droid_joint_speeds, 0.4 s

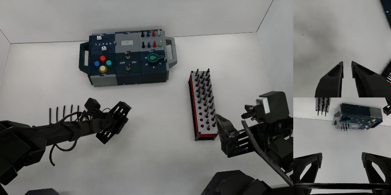R joints 31 -72 46 -17 63 20, 168 -247 385, 79 22 -57, -23 97 6, 71. L joints -40 18 42 -42 1 -42, 302 30 57, 37 -33 -87, 57 -66 49, 13. Camera -31 -39 931, 43 -2 -90, -9 -100 -2

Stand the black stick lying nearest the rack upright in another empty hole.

[0.00, 0.00, 0.00, 0.00, 0.00, 0.00, 0.00, -0.02, -0.12, 0.33, -0.48, -0.51, 1.00, 0.80]
